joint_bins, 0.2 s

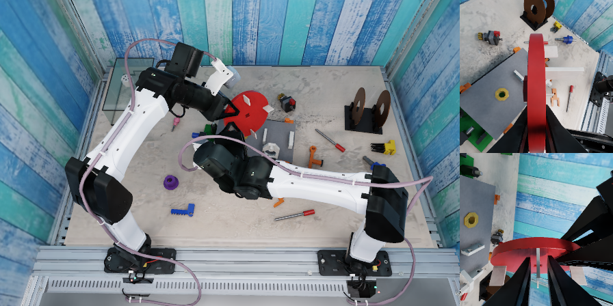R joints 70 98 79 -20 65 -65, 285 42 265, 96 1 -27, 27 19 95, 17. L joints -26 96 101 -59 36 13, 327 40 290, 18 -74 -65, -80 -49 34, 12. Camera -177 29 949, 49 2 -87, 2 -100 -2

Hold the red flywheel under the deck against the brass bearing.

135 126 131 114 133 139 48 128 128 128 128 128 128 0
